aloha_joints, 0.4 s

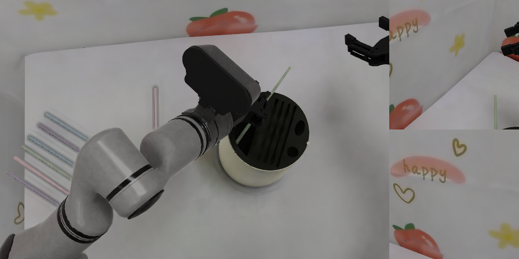R joints 12 115 -43 -114 -131 -92 147, 430 -326 260, 79 21 -58, 27 -96 1, 62. L joints -52 -117 -77 -105 141 -80 -9, 369 -114 260, 37 -64 -67, -84 -54 4, 19. Camera 183 34 902, 22 -5 -97, -22 -98 0
[-0.908, -2.042, -1.336, -1.837, 2.463, -1.402, -0.151, 0.31, 0.214, 2.002, -0.754, -1.996, -2.294, -1.603, 2.574, 1.00]

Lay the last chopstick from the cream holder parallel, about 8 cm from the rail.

[-1.163, -2.093, -1.230, -1.563, 2.575, -1.321, -0.360, 0.33, 0.214, 2.002, -0.754, -1.996, -2.294, -1.603, 2.574, 1.00]
